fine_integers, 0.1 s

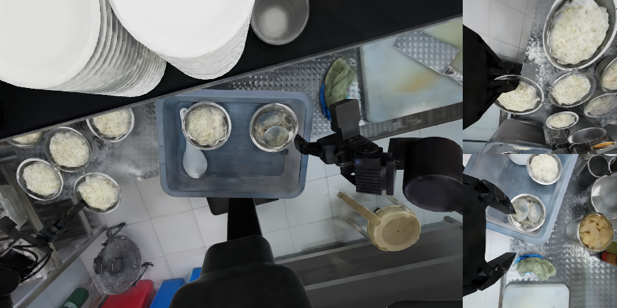R 230 -305 189, 19 2 -98, 9 -100 -1, 99. L 153 564 83, 31 -41 -86, 26 -83 49, 11. Camera 364 -81 805, -23 6 -97, -25 -97 0
23023,-30530,18909,-31107,-1323,-2991,9864,15321,56364,8325,25982,4614,3316,1074

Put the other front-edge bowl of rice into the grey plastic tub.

23019,-30526,18909,-31110,-1320,-2995,9806,16187,54208,12148,25884,4637,3308,0
